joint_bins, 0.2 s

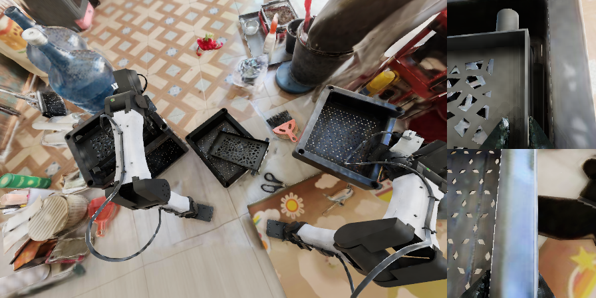R joints -40 97 76 -27 -15 -16, 380 -493 180, 66 -22 -72, -32 -95 0, 30. L joints 25 100 107 -62 -26 -17, 360 476 288, 29 61 -74, 79 -59 -18, 16. Camera 89 16 777, 31 15 -94, 19 -98 -10

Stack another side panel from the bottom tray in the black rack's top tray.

128 128 127 128 128 128 1 128 139 164 102 128 128 58
